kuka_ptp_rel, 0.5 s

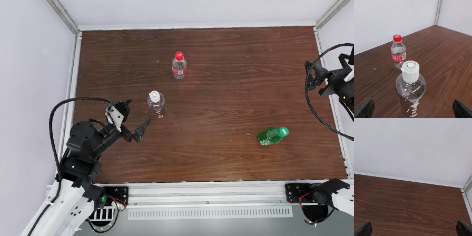R joints 19 67 63 -17 9 2, 375 -295 317, 93 15 -34, 17 -98 3, 93. L joints -18 52 25 9 25 6, 279 233 195, 69 -67 -27, -70 -72 2, 93. Camera 105 109 786, 25 0 -97, -2 -100 -1

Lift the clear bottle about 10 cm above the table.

L: PTP_REL {A1 2.83, A2 11.88, A3 -6.83, A4 20.56, A5 6.24, A6 0.05}
